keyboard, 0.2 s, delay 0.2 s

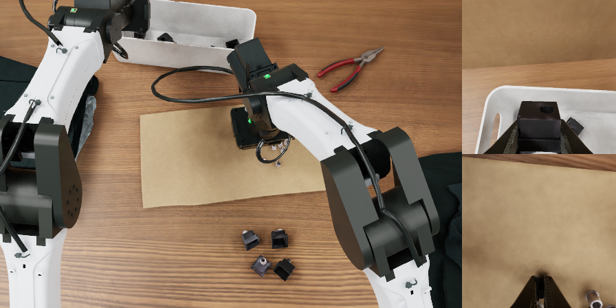R 32 889 447, -8 97 21, 98 4 20, 7. L -192 770 653, 7 66 75, 100 0 -9, 26. Camera 910, -2 91 42, 100 2 0

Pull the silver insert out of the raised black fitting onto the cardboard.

R> r2 w1 x7 L> r1 x26
